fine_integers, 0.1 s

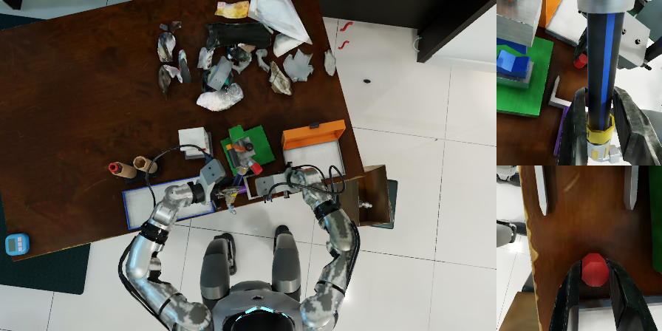R 333 -86 17, 8 40 -91, 98 13 14, 19. L 319 33 137, 18 -87 -45, -84 -37 39, 18. Camera 261 5 1189, 10 -1 -99, -5 -100 0
33297,-8586,1681,-18725,-21919,-5356,1926,31868,3349,13700,19208,-9472,8026,1766

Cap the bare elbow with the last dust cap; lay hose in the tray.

32517,-7303,3539,-15929,-23981,-8044,0,31860,3320,13712,19196,-9482,8026,0
